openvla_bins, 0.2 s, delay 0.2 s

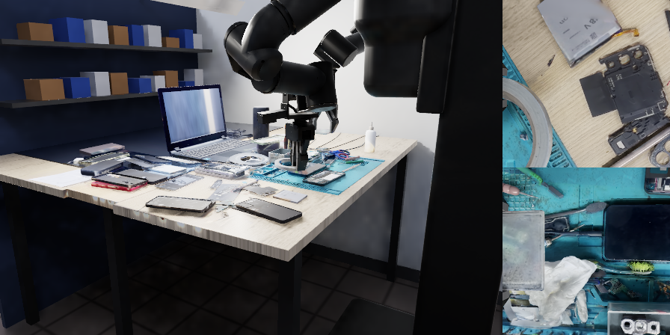R 267 -140 1427, 1 97 25, -84 -13 53, 63. L 140 -9 1136, 0 97 25, -38 -23 89, 20. Camera 352, 0 -97 -26

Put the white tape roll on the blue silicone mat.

128 128 128 128 128 128 142 138 132 115 127 129 127 12
